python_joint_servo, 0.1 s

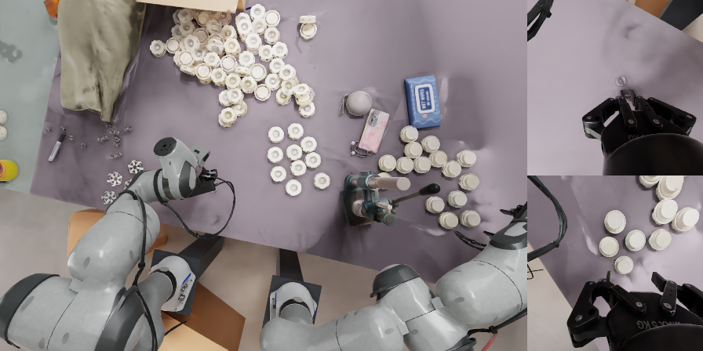R joints -31 59 -40 -62 40 105 47, 462 -847 120, 4 9 -99, 90 -43 0, 87. L joints -29 19 22 -140 -28 138 -9, 389 182 17, -31 -15 -94, -45 89 1, 18. Camera 469 -99 1025, 0 6 -100, 19 -98 -6
right.servo_j([-0.540, 1.030, -0.698, -1.083, 0.702, 1.839, 0.820])
right.gripper.move(0.087)
left.servo_j([-0.505, 0.338, 0.378, -2.450, -0.484, 2.400, -0.159])
left.gripper.move(0.018)

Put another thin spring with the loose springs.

right.servo_j([-0.539, 1.029, -0.697, -1.084, 0.699, 1.838, 0.817])
right.gripper.move(0.088)
left.servo_j([-0.504, 0.335, 0.379, -2.447, -0.480, 2.396, -0.162])
left.gripper.move(0.000)
